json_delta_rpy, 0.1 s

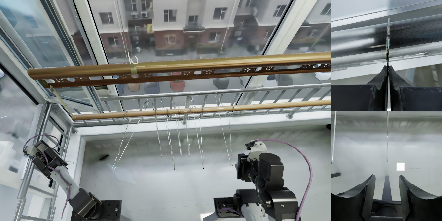R 135 -303 176, 76 4 -65, 5 -100 0, 39. L 339 816 -288, 6 83 -56, 99 -10 -3, 3. Camera -105 12 961, 55 -1 -84, -2 -100 0

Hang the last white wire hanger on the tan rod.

{"left": {"position": {"x": -0.5, "y": -5.8, "z": 5.6}, "grip": 0.00}}
